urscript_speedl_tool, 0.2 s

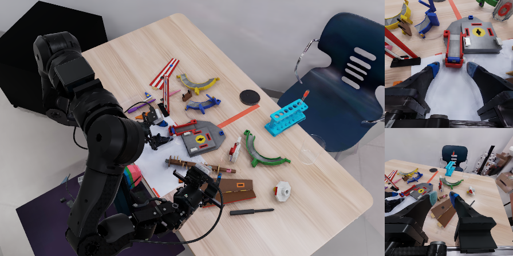R 72 889 468, 59 26 76, 79 0 -61, 27. L -75 1074 731, 82 50 29, 33 1 -94, 58. Camera 1094, 1 82 57, 100 -1 0

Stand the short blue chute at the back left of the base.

speedl(in_tool([0.000, 0.000, 0.000, 0.00, 0.00, 0.00]), a=5) # right
rq_move(182) # right
speedl(in_tool([0.011, -0.002, -0.081, -0.01, -0.01, 0.01]), a=5) # left
rq_move(97) # left
